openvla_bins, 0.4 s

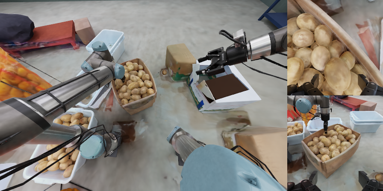R 286 -152 447, -63 9 77, 36 -84 41, 87. L -212 -129 736, 12 47 87, -93 -25 26, 84. Camera 941, -4 -45 -89

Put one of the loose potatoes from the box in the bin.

128 128 128 128 128 128 252 130 134 139 128 128 128 243
